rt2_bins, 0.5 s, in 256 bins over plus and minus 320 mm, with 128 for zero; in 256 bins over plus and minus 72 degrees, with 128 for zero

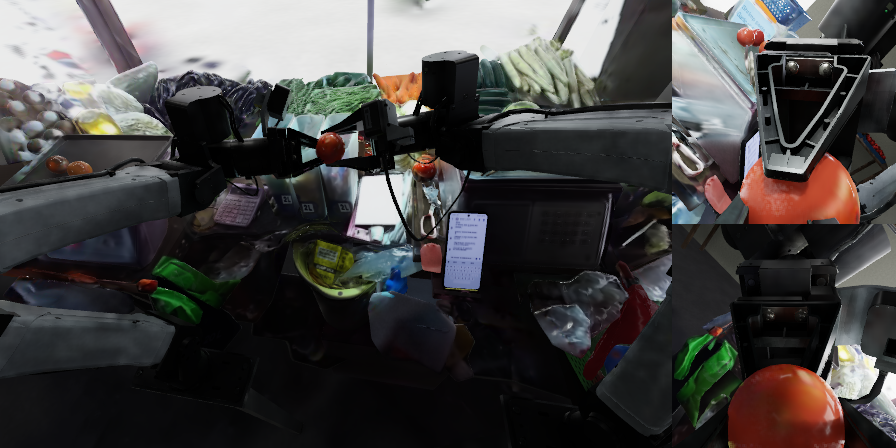R 296 88 376, -22 97 -10, 69 22 69, 46. L 296 96 369, 31 -95 -10, -64 -29 71, 21. Camera -77 3 651, 62 16 -77, 16 -98 -7

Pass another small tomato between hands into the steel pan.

0 128 128 128 128 128 128 160 128 128 128 128 128 129 206
